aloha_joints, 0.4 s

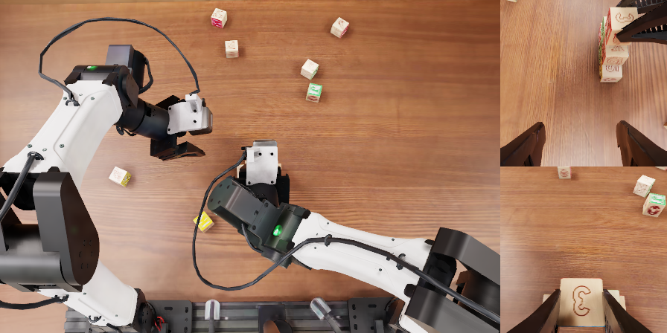R joints 60 98 48 -3 44 42, 291 18 91, 81 3 -58, 3 -100 0, 30. L joints -2 106 76 -59 39 86, 337 136 111, 0 -64 -77, -100 -2 1, 59. Camera 64 30 787, 30 1 -95, -1 -100 -1
[-0.030, 1.858, 1.333, -1.036, 0.675, 1.508, 0.63, 1.042, 1.709, 0.832, -0.054, 0.767, 0.738, 0.31]

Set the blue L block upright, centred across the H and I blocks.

[-0.030, 1.858, 1.333, -1.036, 0.675, 1.508, 0.62, 1.040, 1.710, 0.815, -0.046, 0.769, 0.733, 0.00]
